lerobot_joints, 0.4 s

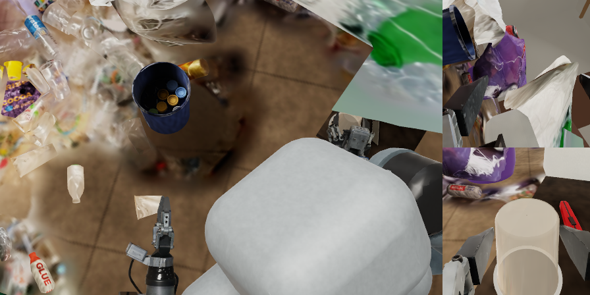R joints -111 69 21 105 31 26 54, 210 -464 209, 60 -71 -37, -77 -64 0, 64. L joints 65 -51 37 -79 -114 -23 61, 320 27 277, 72 -65 24, -31 0 95, 88. Camera 23 107 1484, 24 -20 -95, -64 -77 0
{"right_j1.pos": -110.5, "right_j2.pos": 68.8, "right_j3.pos": 21.4, "right_j4.pos": 105.1, "right_j5.pos": 31.2, "right_j6.pos": 25.9, "right_j7.pos": 53.8, "right_grip.pos": 63, "left_j1.pos": 64.7, "left_j2.pos": -50.6, "left_j3.pos": 37.5, "left_j4.pos": -79.2, "left_j5.pos": -113.9, "left_j6.pos": -23.0, "left_j7.pos": 61.0, "left_grip.pos": 86}

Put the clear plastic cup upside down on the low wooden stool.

{"right_j1.pos": -113.8, "right_j2.pos": 68.4, "right_j3.pos": 20.7, "right_j4.pos": 107.2, "right_j5.pos": 30.1, "right_j6.pos": 26.6, "right_j7.pos": 53.1, "right_grip.pos": 84, "left_j1.pos": 64.7, "left_j2.pos": -50.6, "left_j3.pos": 37.5, "left_j4.pos": -79.2, "left_j5.pos": -113.9, "left_j6.pos": -23.0, "left_j7.pos": 61.0, "left_grip.pos": 87}
